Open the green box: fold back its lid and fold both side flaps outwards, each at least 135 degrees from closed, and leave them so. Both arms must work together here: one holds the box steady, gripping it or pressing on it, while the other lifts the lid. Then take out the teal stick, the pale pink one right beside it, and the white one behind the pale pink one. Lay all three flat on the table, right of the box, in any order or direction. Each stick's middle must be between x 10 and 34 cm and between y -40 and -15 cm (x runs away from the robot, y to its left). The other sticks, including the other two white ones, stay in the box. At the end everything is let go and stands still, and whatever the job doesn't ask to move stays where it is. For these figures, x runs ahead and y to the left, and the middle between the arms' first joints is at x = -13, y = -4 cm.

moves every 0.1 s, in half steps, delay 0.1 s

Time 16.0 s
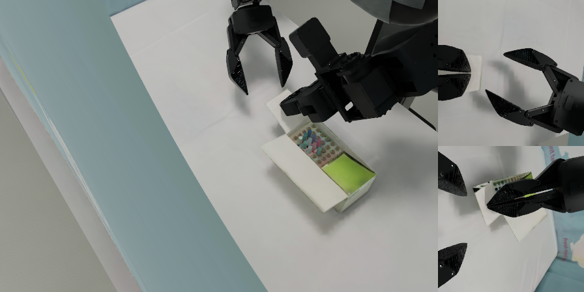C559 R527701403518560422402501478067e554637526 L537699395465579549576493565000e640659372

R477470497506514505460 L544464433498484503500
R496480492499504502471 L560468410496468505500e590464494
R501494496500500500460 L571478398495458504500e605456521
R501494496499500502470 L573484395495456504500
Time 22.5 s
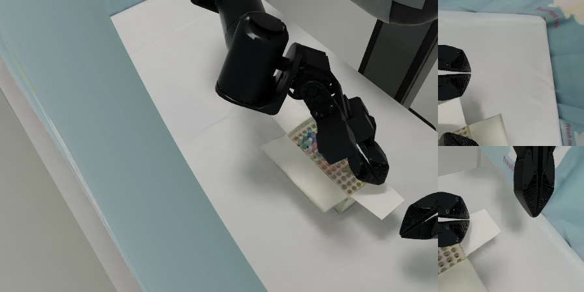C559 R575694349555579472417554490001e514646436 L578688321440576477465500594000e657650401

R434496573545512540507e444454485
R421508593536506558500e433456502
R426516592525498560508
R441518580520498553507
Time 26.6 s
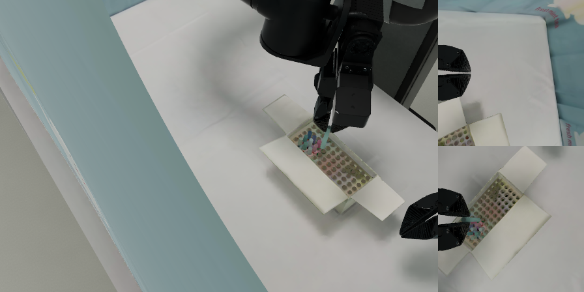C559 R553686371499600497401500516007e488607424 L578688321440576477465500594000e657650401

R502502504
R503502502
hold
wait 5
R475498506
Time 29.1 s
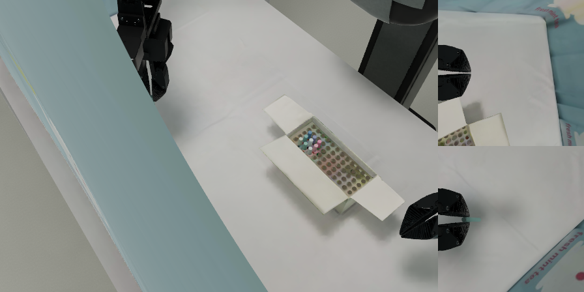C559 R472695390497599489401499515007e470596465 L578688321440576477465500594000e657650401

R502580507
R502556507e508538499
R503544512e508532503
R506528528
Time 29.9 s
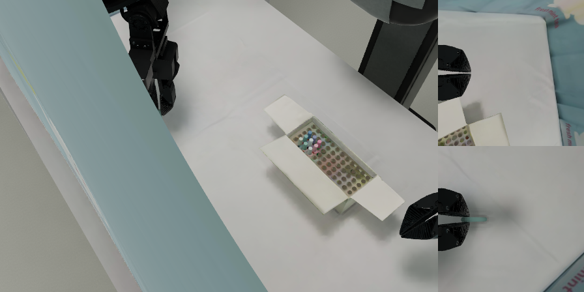C559 R474711399498599488401500515007e471606471 L578688321440576477465500594000e657650401

R505560552
R504548528
R504540518
R501524511501500498514
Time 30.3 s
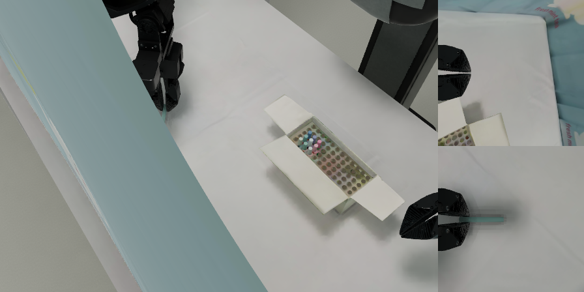C559 R475721406497599489401499515007e472609476 L578688321440576477465500594000e657650401

R500510507501502498507
R496502502e503510502
Re503510502
R496500499
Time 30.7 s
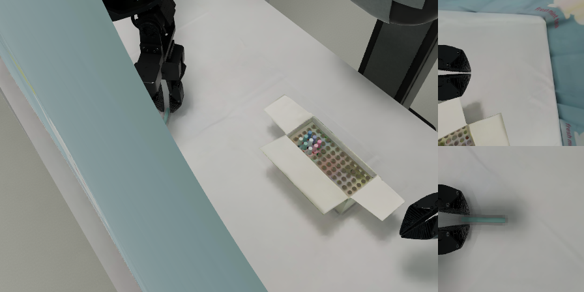C559 R476722407499599490401500515014e473610476 L578688321440576477465500594000e657650401

R494500501
R495470496
R496442495
R493402470504500501500
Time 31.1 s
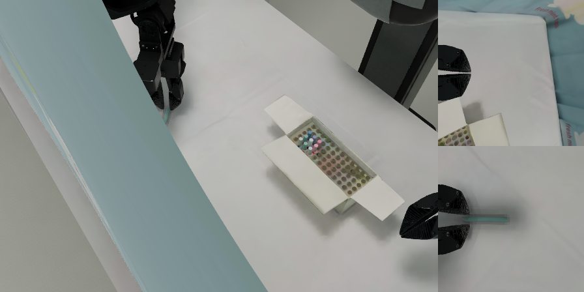C559 R476717407499600491401500516014e472608475 L578688321440576477465500594000e657650401

R493382457510498500500
R529398436
R565426439502500501500
R608466452
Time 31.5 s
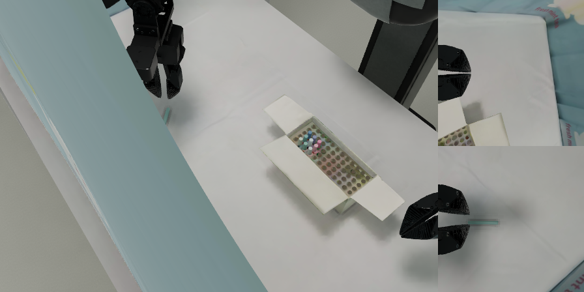C559 R482698398499600496401499517014e471603467 L578688321440576477465500593000e657650401

R620488456
R630500466e514536455
R632502466e518542451
R636500461
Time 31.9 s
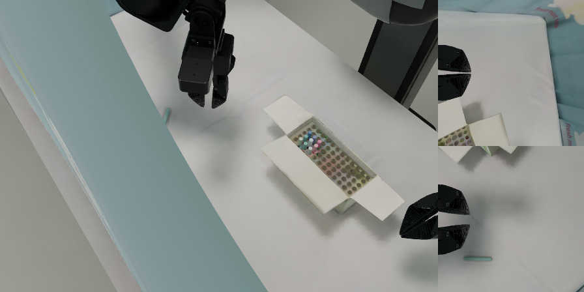C559 R505696389498600497402498517014e473606456 L578688321440576477465500593000e657650401

R633498461
R634498464498496499500
R634498464
R631500464e541512418
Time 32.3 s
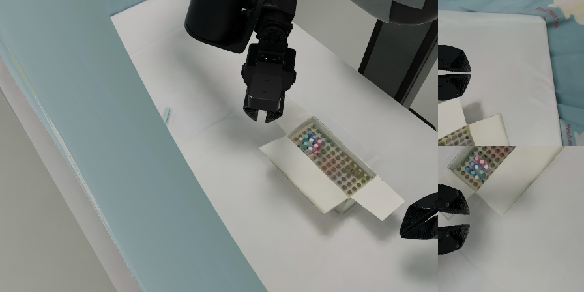C559 R531696381498600496401498517014e479612442 L578688321440576477465500593000e657650401

R624502464e547502415
R578518467
R539536469503498500500
R511528483
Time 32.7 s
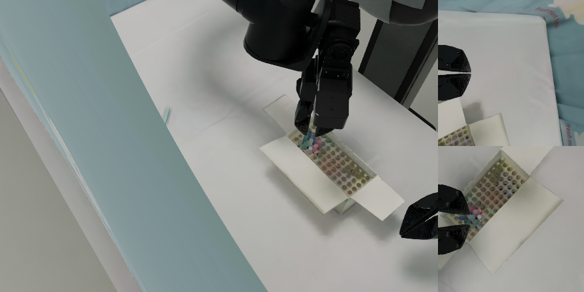C559 R548700374498600497401499516014e487614430 L578688321440576477465500593000e657650401

R508508493e505494491
R504500498e498490496
hold
R503498500
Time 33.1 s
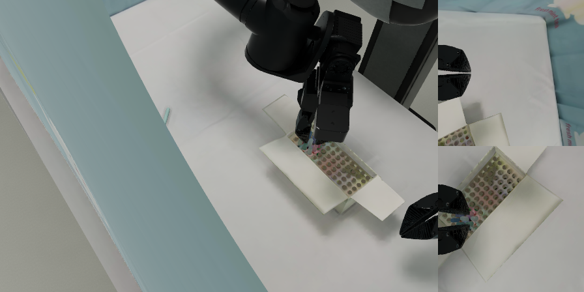C559 R548701373498600497401498516014e489614427 L578688321440576477465500593000e657650401

R506498499
R504498498
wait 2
R502514497
R504528495
R501530498
R499524502
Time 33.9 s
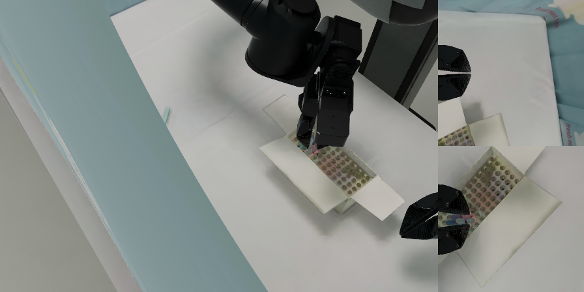C559 R549704372499600497401499516014e489615427 L578688321440576477465500593000e657650401

R499522502
R498522503
R498514503500500500495
R497506500500500500495
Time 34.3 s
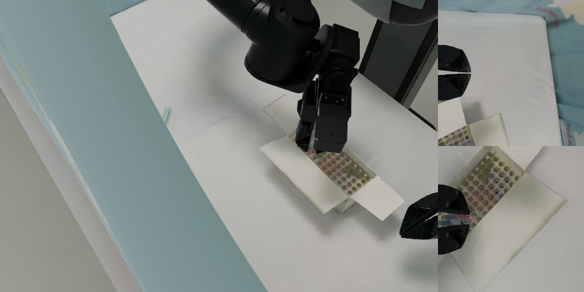C559 R549707372499600497401500516014e490616427 L578688321440576477465500593000e657650401

R497502500500500500492
R497502500500500500493
R497502500500500500495
R497502500500500500495
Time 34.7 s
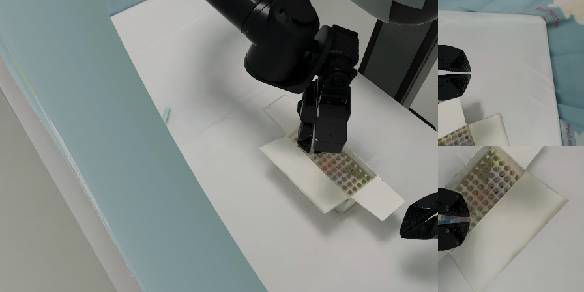C559 R549708372499600497401500516007e490616427 L578688321440576477465500593000e657650401

R499502502500500500495
R499502502500500500495
R498484499500500500504
R498466499
R501448496
R499444494e489460491
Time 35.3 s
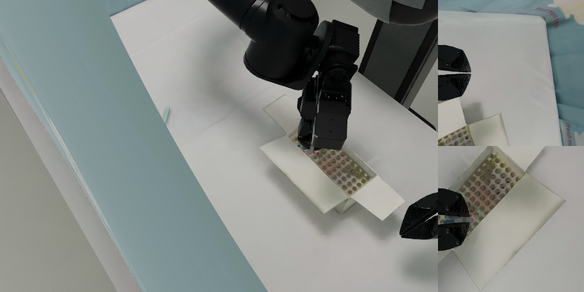C559 R549703373499600498401500516007e489614427 L578688321440576477465500593000e657650401

R499440494e489454489
R496438495
R498440496
R498440496
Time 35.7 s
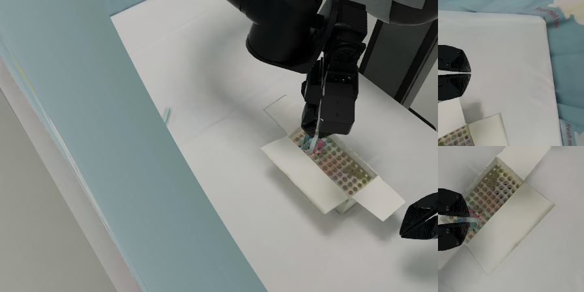C559 R549691372500600497401500516007e487607426 L578688321440576477465500593000e657650401

R500464497e495462494
R500486497e499474492
hold
hold
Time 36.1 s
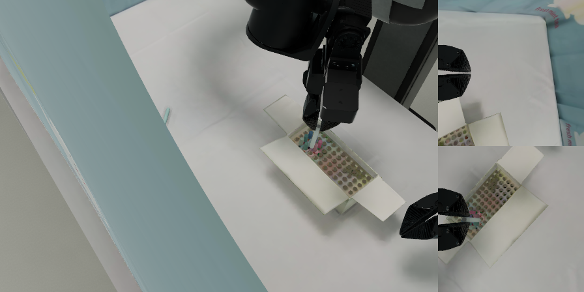C559 R548687371499600497401500516007e485602426 L578688321440576477465500593000e657650401

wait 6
R474498508
R447498513
R409496520499502502500
R389496526496502502500e451464571
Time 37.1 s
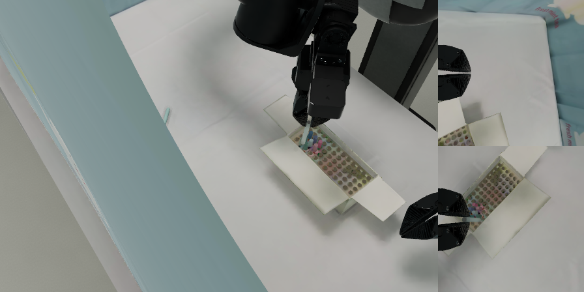C559 R540686374500600497401500515007e481599432 L578688321440576477465500593000e657650401

R375494528e452464579
R373492531496500502500
R375494528
R375492525496504502500
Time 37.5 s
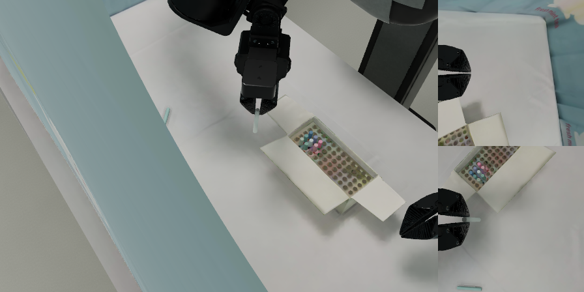C559 R516685381499600495401500514007e473594447 L578688321440576477465500593000e657650401

R375492525493504502500
R374492526494504501500
R375502528
R378510524496504502500
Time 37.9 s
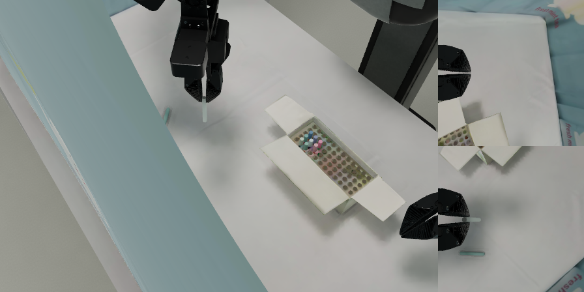C559 R491685387499600492401500514007e470594459 L578688321440576477465500593000e657650401

R419558516e500542530
R463600509e507568510
R501604511
R502584507
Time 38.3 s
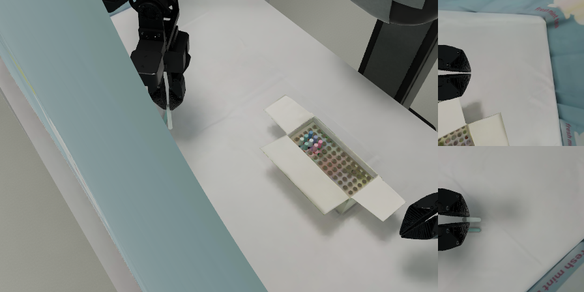C559 R480700390498600490401499516007e470600463 L578688321440576477465500593000e657650401

R504556505
R503544512
R505530529
R505520546
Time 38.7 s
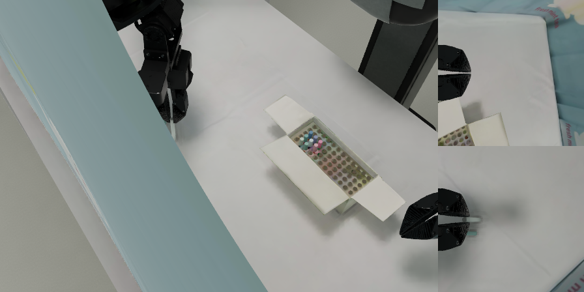C559 R480708390498599489401500516007e471605464 L578688321440576477465500593000e657650401

R510530563
R510542569
R510556563
R509560550
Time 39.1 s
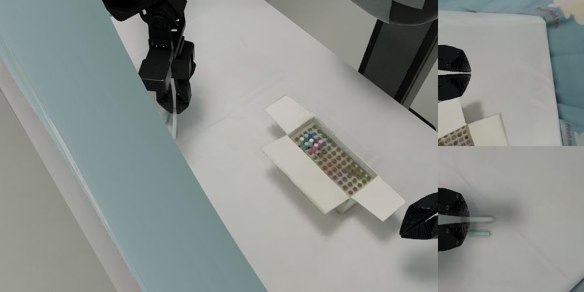C559 R482714401498599490401500516008e472607472 L578688321440576477465500593000e657650401

R505548529
R504542521e511528516
R502526514500500500514e507522510
R504510508501502498507
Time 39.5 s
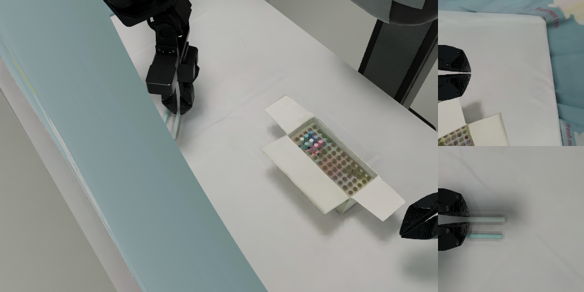C559 R483722405498599490401500515009e473611475 L578688321440576477465500593000e657650401

hold
R496500499
R494500501
R494500501
